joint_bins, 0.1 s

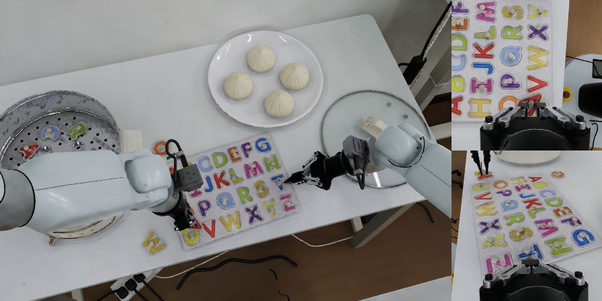R joints -30 36 -28 70 27 4 -52, 462 -220 14, 18 69 -70, 97 -24 1, 0. L joints 141 75 -66 -92 -83 24 16, 413 30 57, -6 -22 -97, -99 -9 8, 8. Camera 118 33 1071, 40 -11 -91, -26 -96 0

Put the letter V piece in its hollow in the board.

128 128 128 128 128 128 128 0 127 136 131 133 143 116 142 0
